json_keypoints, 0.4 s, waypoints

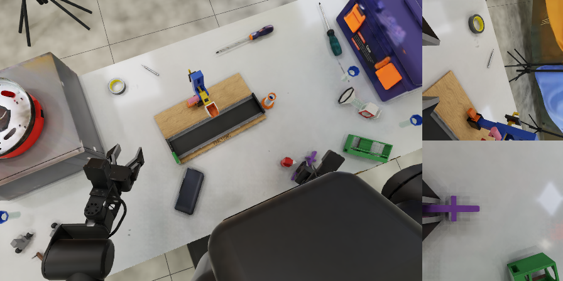R 98 -299 24, 33 -43 -84, -79 -61 0, 15. L 342 236 191, 74 -41 -53, -48 -88 0, 59. Camera 158 49 893, 18 -7 -98, -36 -93 0
{"right": {"points": [58.6, -248.1, 124.8, 112.4, -288.7, 23.9, 84.6, -310.2, 23.9]}, "left": {"points": [253.0, 285.2, 255.2, 323.3, 201.7, 191.5, 361.0, 271.1, 191.2]}}

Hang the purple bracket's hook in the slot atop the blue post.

{"right": {"points": [61.1, -251.4, 120.6, 109.4, -296.6, 20.0, 93.6, -308.8, 19.9]}, "left": {"points": [253.1, 284.4, 254.5, 323.3, 200.2, 191.4, 361.6, 270.5, 191.1]}}
